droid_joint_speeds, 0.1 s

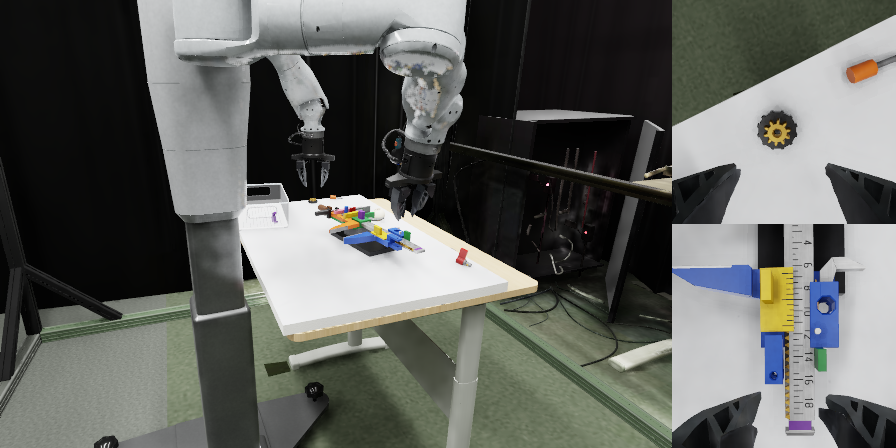R joints -1 -53 -19 -94 33 33 51, 403 -68 132, -4 24 -97, 98 20 1, 39. L joints -20 -46 98 -61 155 37 22, 372 538 73, 0 -1 -100, 90 -44 0, 51. Camera -75 -883 422, 33 89 -32, 94 -35 0

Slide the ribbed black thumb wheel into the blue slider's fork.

[0.00, 0.00, 0.00, 0.00, 0.00, 0.00, 0.00, 0.49, 0.21, 0.00, -0.09, 0.17, -0.02, 0.04, -0.06, 0.35]
